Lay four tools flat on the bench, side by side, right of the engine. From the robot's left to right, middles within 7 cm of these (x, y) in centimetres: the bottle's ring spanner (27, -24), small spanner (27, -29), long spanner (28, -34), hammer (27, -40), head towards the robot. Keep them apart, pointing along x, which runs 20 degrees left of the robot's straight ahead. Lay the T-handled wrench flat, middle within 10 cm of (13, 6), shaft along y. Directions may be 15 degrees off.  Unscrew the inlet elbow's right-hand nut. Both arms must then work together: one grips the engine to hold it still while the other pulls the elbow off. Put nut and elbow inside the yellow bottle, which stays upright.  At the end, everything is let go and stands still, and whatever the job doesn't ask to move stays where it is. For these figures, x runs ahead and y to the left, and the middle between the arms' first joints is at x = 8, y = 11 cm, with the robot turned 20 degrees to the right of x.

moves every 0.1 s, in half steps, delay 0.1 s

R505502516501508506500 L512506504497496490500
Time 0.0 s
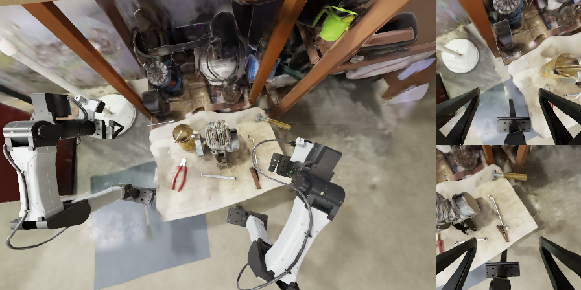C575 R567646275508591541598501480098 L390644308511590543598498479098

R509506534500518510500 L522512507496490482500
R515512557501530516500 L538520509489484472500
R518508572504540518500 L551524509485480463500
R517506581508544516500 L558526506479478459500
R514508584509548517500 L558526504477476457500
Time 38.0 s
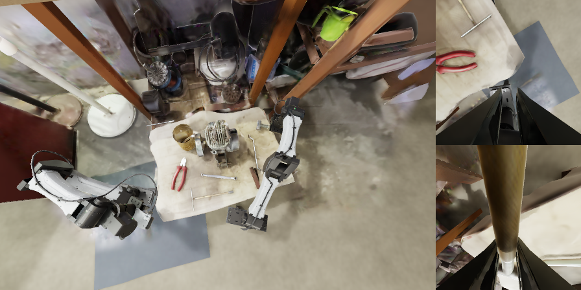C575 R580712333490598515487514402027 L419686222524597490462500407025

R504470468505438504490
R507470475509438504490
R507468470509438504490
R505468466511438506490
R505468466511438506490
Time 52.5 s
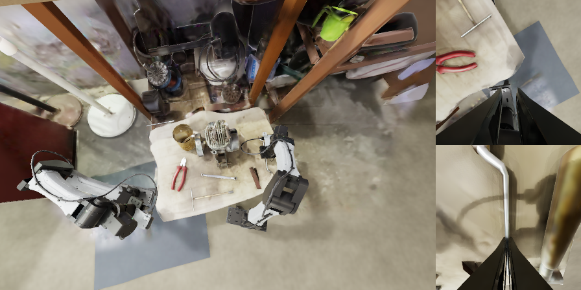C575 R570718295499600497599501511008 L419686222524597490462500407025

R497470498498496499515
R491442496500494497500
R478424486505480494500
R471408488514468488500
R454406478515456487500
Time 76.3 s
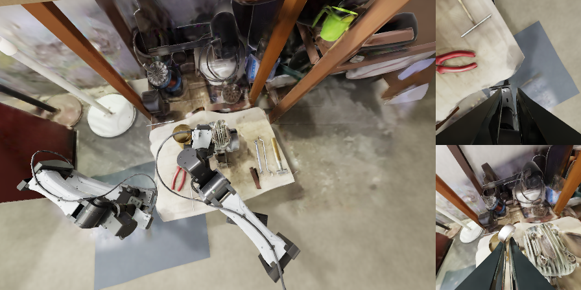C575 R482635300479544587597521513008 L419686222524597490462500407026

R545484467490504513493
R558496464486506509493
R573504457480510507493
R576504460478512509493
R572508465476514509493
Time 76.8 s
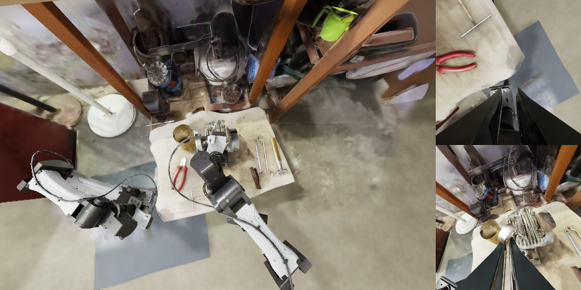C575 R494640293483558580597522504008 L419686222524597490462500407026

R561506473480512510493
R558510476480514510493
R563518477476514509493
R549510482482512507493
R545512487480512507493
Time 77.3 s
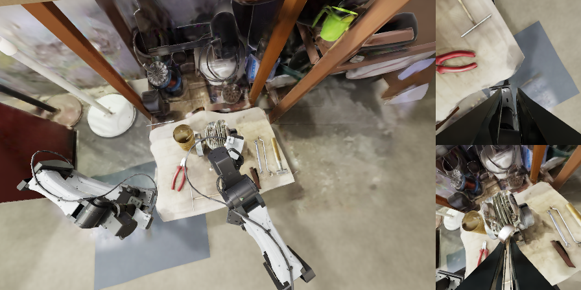C575 R509647287492574566597521488008 L419686222524597490462500407026

R550520490474514505493
R560534500465516503493
R556544510462516501493
R552548517459512501493
R550548523459508501493
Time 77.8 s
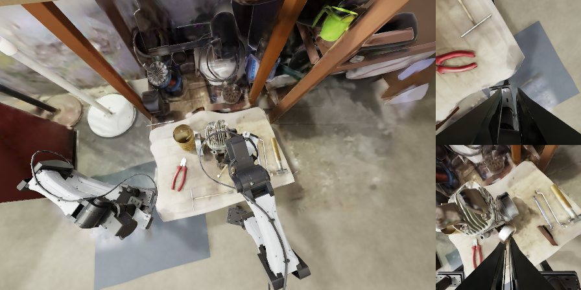C575 R522654286500589546594517469008 L419686222524597490462500407026

R550550530462502501493
R546552535462496501493
R532538527472492501493
R528542529474488501493
R530546530472484501493
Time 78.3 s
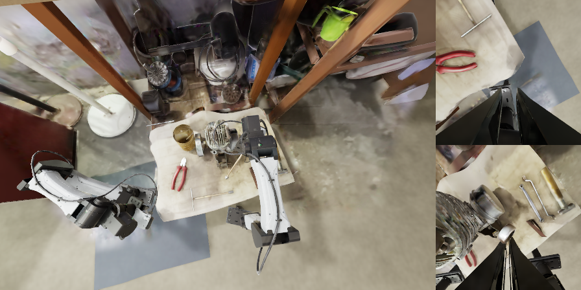C575 R533665292502598520591506460008 L419686222524597490462500407026

R531548531473486499493
R531558531472482501493
R529560532473478502493
R528560529474478501493
R524568528474474501493
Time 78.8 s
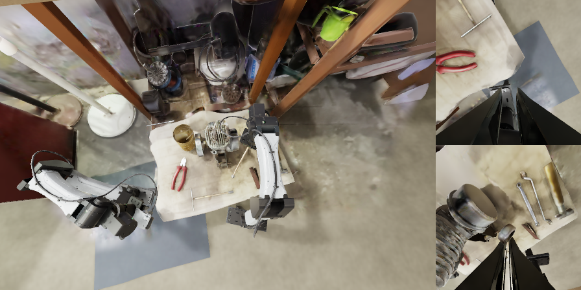C575 R540676299501600500594499465008 L419686222524597490462500407026

R521572526474472501493
R520570523474472501493
R517576518474470501493
R515578517477468500493
R513582515477468500493
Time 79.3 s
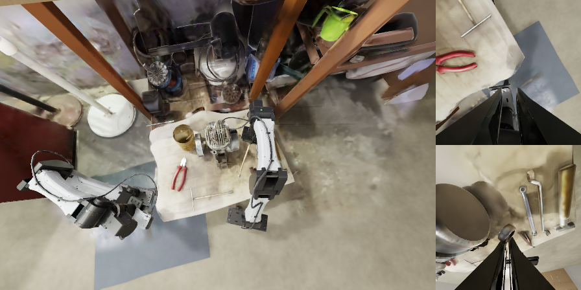C575 R543692305501599483598495479008 L419686222524597490462500407026

R512582511480470500493
R511578508484472498493
R511568506488476496493
R510552503491480496493
R510546497492486497493
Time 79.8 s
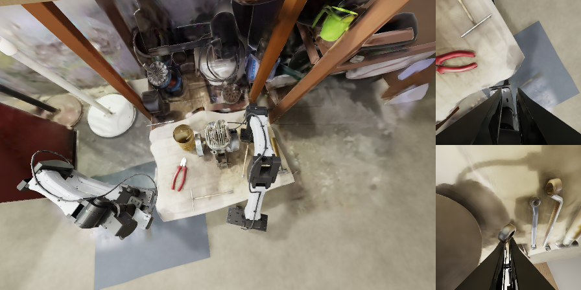C575 R544707308502596472600495493008 L419686222524597490462500407026

R510540497492488497493
R508540493492490497493
R508540489491490496493
R507538488492492497493
R507540488492492497493
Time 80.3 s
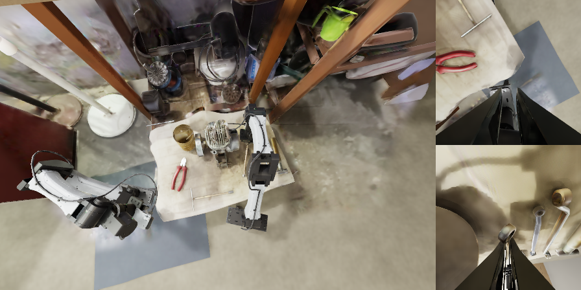C575 R544711309503596472600496496008 L419686222524597490462500407026

R507544488492492497493
R508548486491492496493
R508548486491492496493
R507542485491492496493
R508536483491494496493
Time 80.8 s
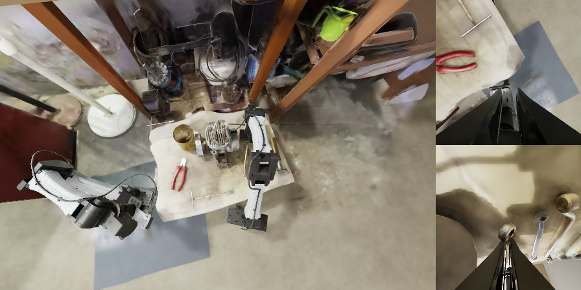C575 R544714310503596472600496496008 L419686222524597490462500407026

R508532483491494496493
R508530483491494496493
R508530483491494496493
R508530483492494497493
R507524485494494495493
R506514489495494496493
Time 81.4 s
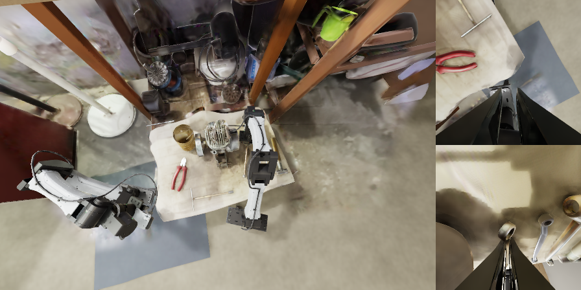C575 R544717309504595471600495497008 L419686222524597490462500407026

R505506494
R504506495
R504506495
R502506494
R502506494
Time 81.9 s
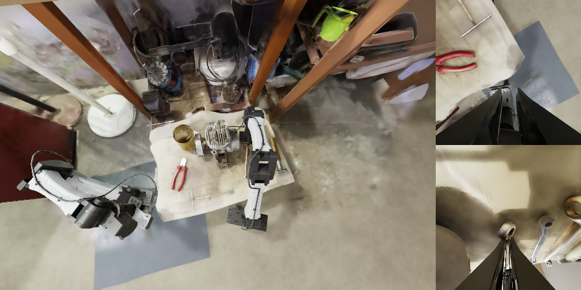C575 R545718309505595470600495499008 L419686222524597490462500407026

R502506494
R500496497500498500493
R498486499500496503493
R498486499500492503493
R500488500502490501493
R499488502502490501493
R497488500502492501493
R497488500502492501493
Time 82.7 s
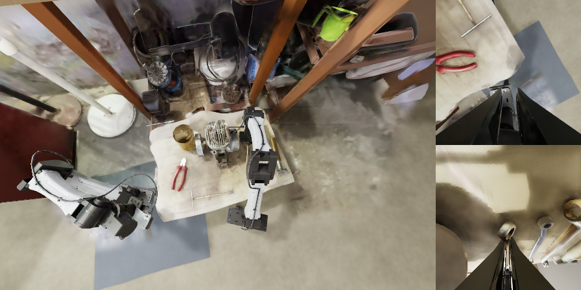C575 R545718309506595470600495504008 L419686222524597490462500407026

R497488500502494501493
R496488499
R496488499
R494494501
R494500501
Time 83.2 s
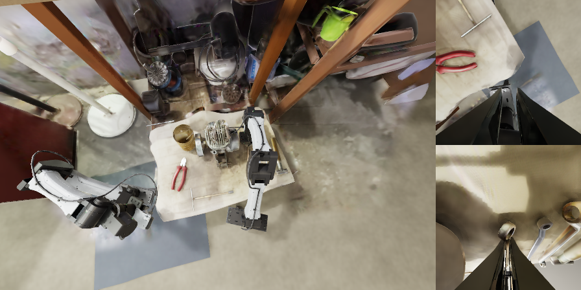C575 R545718309507595470600495507008 L419686222524597490462500407026

R494504501
R494504498
R496504499
R496502499
R493502500
R494502501
R496502499
R494502501
R494504501
R497502500499500502518
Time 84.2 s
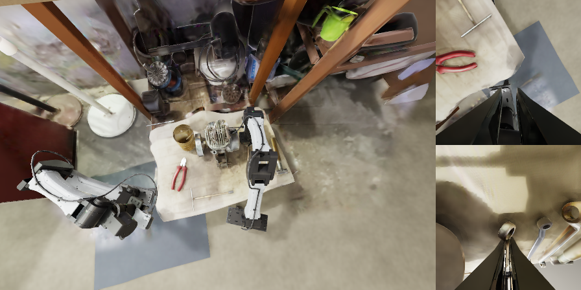C575 R545718309508595471600494508008 L419686222524597490462500407026

R500500500500500500518
R500474503502504504523
R498450506505508506510
R502440511513518515505
R504436521526528522500
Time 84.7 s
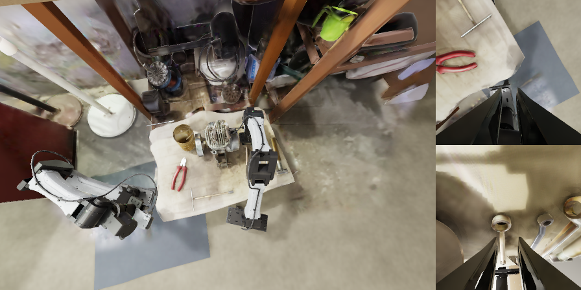C575 R545717307508595468600495508033 L419686222524597490462500407026

R507430520534538528500
R506424515537544531500
R498426506536544532500
R493434500533544533500
R489436494533544533500
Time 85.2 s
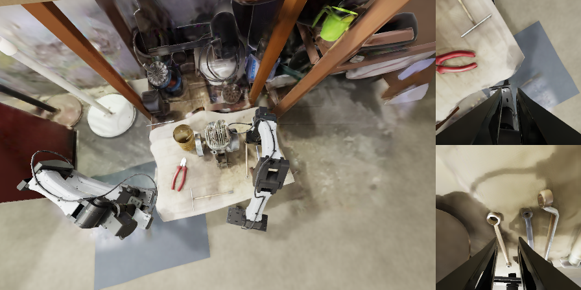C575 R549711309491599486599507488033 L419686222524597490462500407026

R489432494533546533500
R487428490534546531500
R485428486535546529500
R480432480534544528500
R478434476534544528500
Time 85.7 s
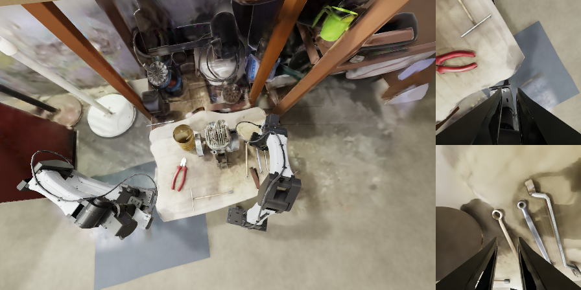C575 R550705306478597511591524466033 L419686222524597490462500407026

R475438471535546527500
R473442467533546525500
R468448463532546524500
R465454463532546524500
R461462463531546526500
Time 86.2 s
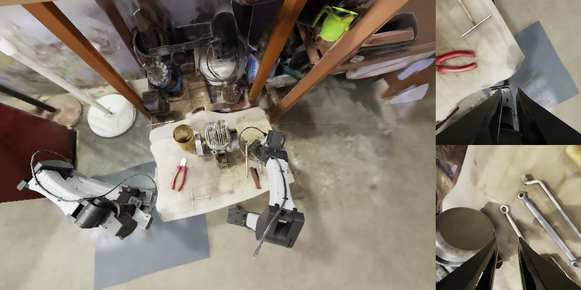C575 R547699300477589540577541451033 L419686222524597490462500407026

R455466463531546526500
R454472468529544525500
R460476470529546525500
R464478475531544526500
R467480477529544527500
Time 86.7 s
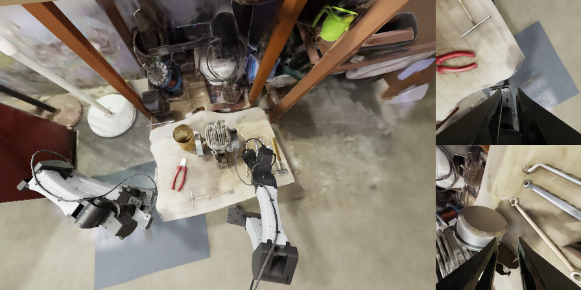C575 R538696293481574564559561447033 L419686222524597490462500407026

R469478481530542530500
R471476485530542533500
R472472487531538536500
R474470488531536539500
R474468488530532543500
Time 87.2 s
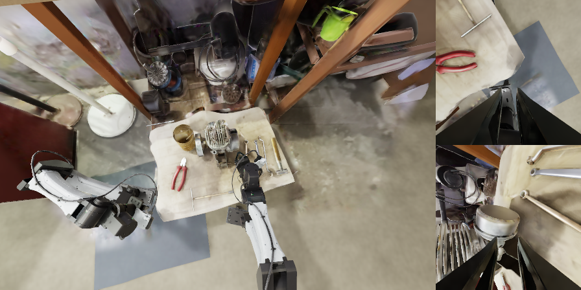C575 R529694290486554583537580454033 L419686222524597490462500407026

R474468488529530545500
R472466487528526546500
R472464487528522549500
R474462485527520551500
R473464482524516551500
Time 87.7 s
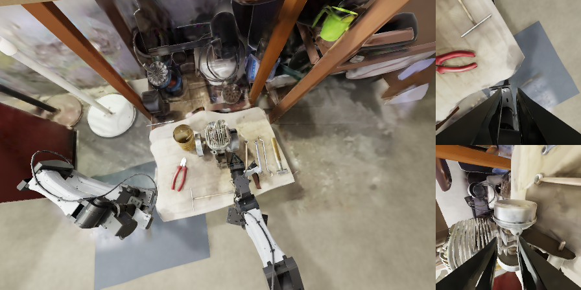C575 R521689288485531594510595470033 L419686222524597490462500407026

R473464479521512551500
R473468479520510553500
R469470481518506552500
R467474480514502551500
R474482488508502539500
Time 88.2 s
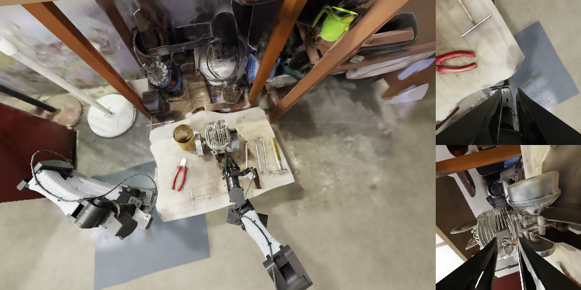C575 R512681284482508598478597488033 L419686222524597490462500407026

R482488497504502528500
R486492502501500521500
R485490503502498517500
R480486503503498515500
R478486503503496515500
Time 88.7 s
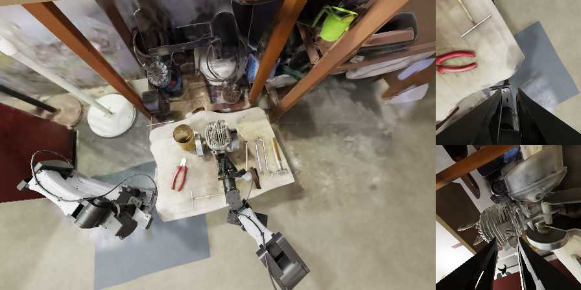C575 R508680283482502598464593491033 L419686222524597490462500407026

R483484502505498514500
R489482504504498511500
R492484504504498508500
R492482504502498507500
R492484504502498507500
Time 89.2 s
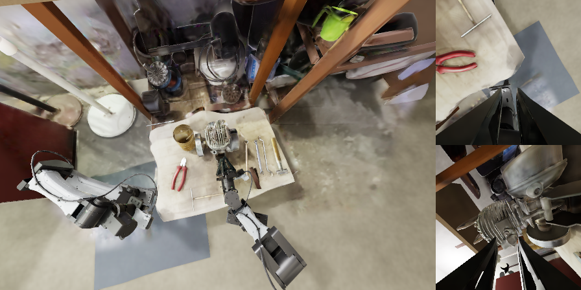C575 R507680283481501598461592492033 L419686222524597490462500407026

R492482504502498507500
R492478504505498506500
R492478504505498506500
R492482504505498504500
R493486502
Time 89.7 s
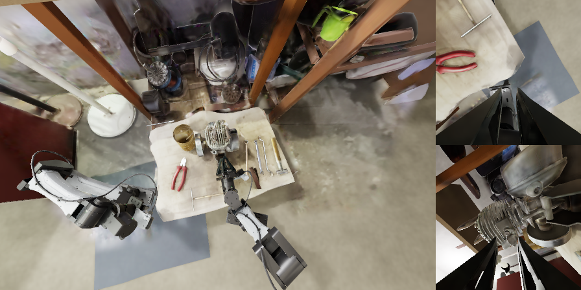C575 R506679284481501598460591492033 L419686222524597490462500407026

R496492502
R497494500
R497496500
hold
hold
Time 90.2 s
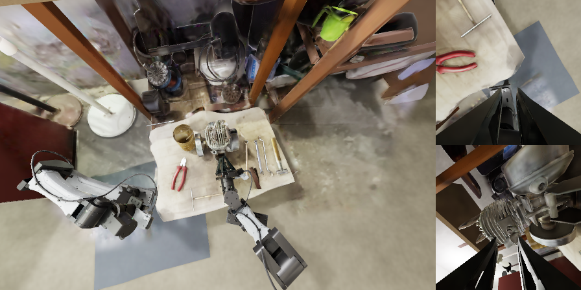C575 R506678284481499598459591493033 L419686222524597490462500407026

hold
hold
R497502510
R494502521
R496506522
R497510520
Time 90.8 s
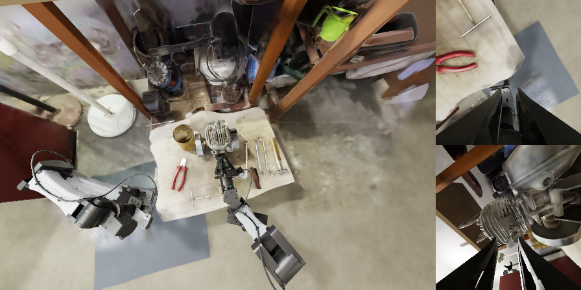C575 R505677285481498598458591494033 L419686222524597490462500407026

R499510517
R498510519
R501510518
R498510519
R498512519
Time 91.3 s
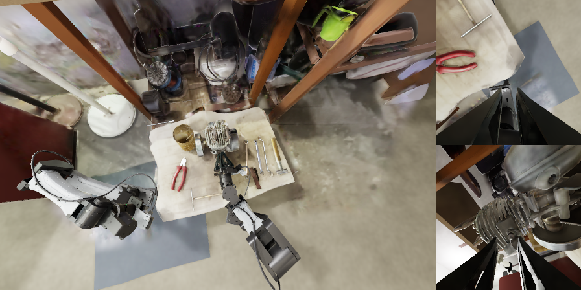C575 R504677289481498598458591494033 L419686222524597490462500407026

R499512514
R500508510
R499504504
R499504504
R499504504
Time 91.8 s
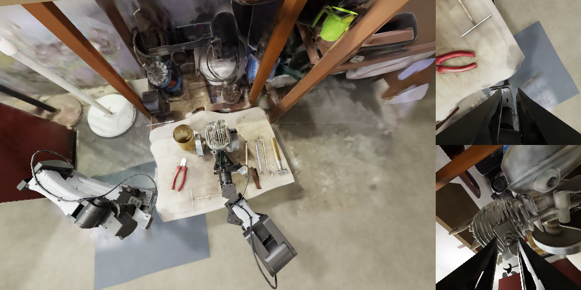C575 R504678290481499598459591493033 L419686222524597490462500407026

R499504504498498499495
R499502504500498500495
R499502502500498500490
R499502502500498500490
R500500500500500500490
R500500500500500500490
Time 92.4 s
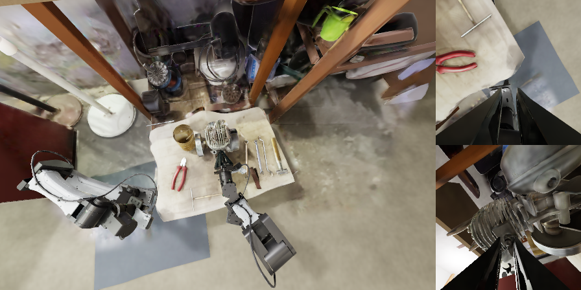C575 R504679291480499598459591493020 L419686222524597490462500407026

R500500500500500500491
R501500498500500500493
R501498498500500500494
R501498498500500500495
R501498498500502500495
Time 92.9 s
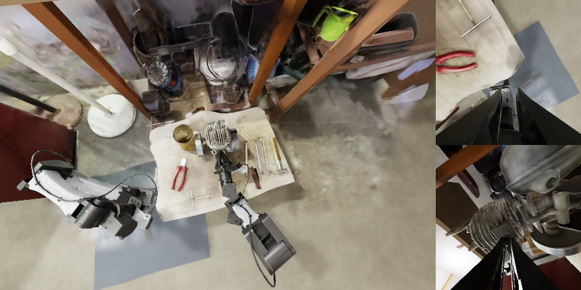C575 R504679291480499598459591492012 L419686222524597490462500407026

R501498498500500500505
hold
hold
hold
hold
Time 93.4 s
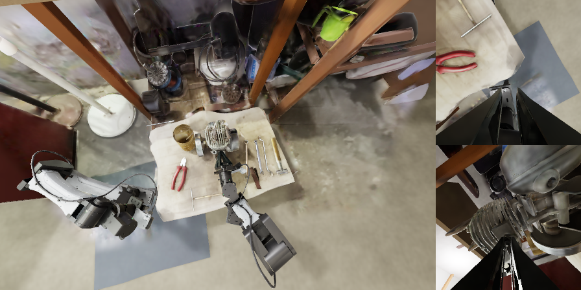C575 R504679291480500598459591492012 L419686222524597490462500407026

R502498497504502485500
R502498494506500469500
R504498495510502454500
R505498496512502448500
R505498494511502446500
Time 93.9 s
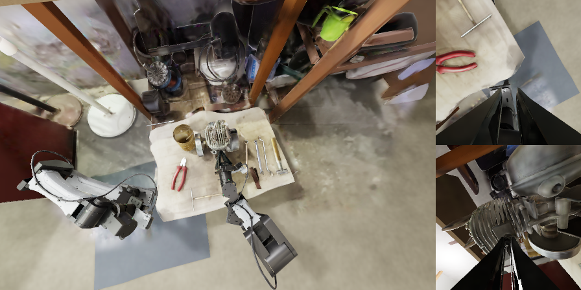C575 R504679291480500598472596494012 L419686222524597490462500407026

R505498494512502444500
R505498494514502443500
R505498494514502443500
R505500494512502441500
R505500494512502441500
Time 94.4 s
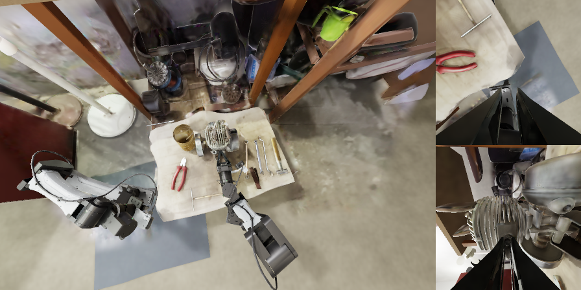C575 R504678291479500598506600501012 L419686222524597490462500407026

R505498494512502441500
R505498494512502441500
R503498492514502443500
R504500491514502443500
R504500488512502441500
